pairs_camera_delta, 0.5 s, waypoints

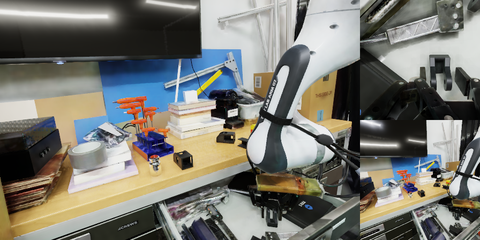R 285 297 548, 7 97 23, -96 0 28, 41. Camera 652, -7 -97 -23

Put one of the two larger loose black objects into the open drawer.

position x=-3 y=-50 z=-11 rotation rx=+0.0 ry=-1.4 rz=-0.3 grip=-1
